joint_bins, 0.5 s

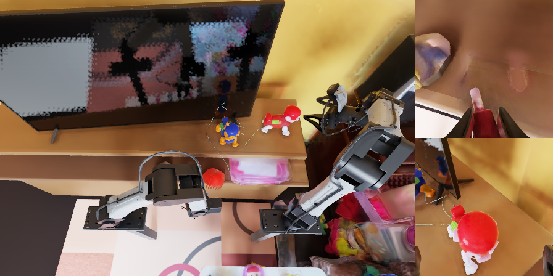R joints -36 103 81 -65 -62 -85, 360 -390 341, 54 69 -47, 78 -62 -2, 98. L joints -80 139 53 -19 -55 -104, 178 82 42, 78 28 -56, 30 -95 -5, 21. Camera -128 -8 1015, 47 0 -88, 2 -100 1

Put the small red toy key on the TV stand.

128 128 128 128 128 128 255 128 127 127 129 128 130 48
